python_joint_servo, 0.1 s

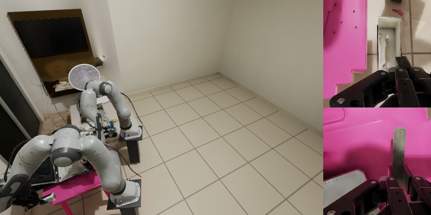R joints 23 17 38 -137 -19 149 69, 231 135 68, -1 0 -100, -13 99 0, 13. L joints 10 13 2 -118 -4 104 -5, 447 388 166, -42 -15 -89, -35 94 1, 2. Camera -271 858 1240, -6 -79 -62, -100 8 0
right.servo_j([0.397, 0.296, 0.656, -2.396, -0.330, 2.597, 1.208])
right.gripper.move(0.013)
left.servo_j([0.182, 0.220, 0.029, -2.061, -0.072, 1.810, -0.090])
left.gripper.move(0.002)

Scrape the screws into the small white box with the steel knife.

right.servo_j([0.486, 0.340, 0.606, -2.313, -0.347, 2.557, 1.413])
right.gripper.move(0.000)
left.gripper.move(0.000)
